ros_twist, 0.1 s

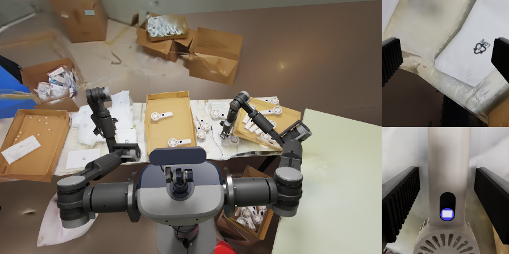R 463 -278 30, 1 1 -100, 76 -65 0, 48. L 448 421 142, -6 3 -100, 65 -76 -6, 74. Camera -193 -22 1318, 49 -3 -87, -4 -100 0

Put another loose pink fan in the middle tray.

right_twist: {linear: {x: 0.001, y: -0.004, z: -0.003}, angular: {x: -0.03, y: 0.07, z: 0.00}}
right_gripper: {position: 0.008}
left_twist: {linear: {x: 0.000, y: 0.000, z: 0.000}, angular: {x: 0.00, y: 0.00, z: 0.00}}
left_gripper: {position: 0.074}
